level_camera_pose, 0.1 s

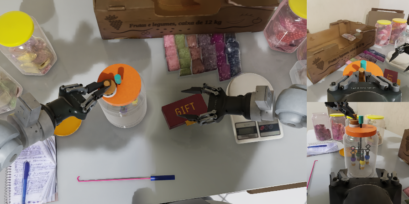R 80 818 277, -90 41 18, 19 0 98, 69. L -121 724 293, 63 48 61, 70 0 -72, 14. Camera 980, 0 95 33, 100 0 0
R520704319410541518519500598069 L470681323563548561570500428014

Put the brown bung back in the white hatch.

R520705319410541518519500598070 L470682324563548561570500429000
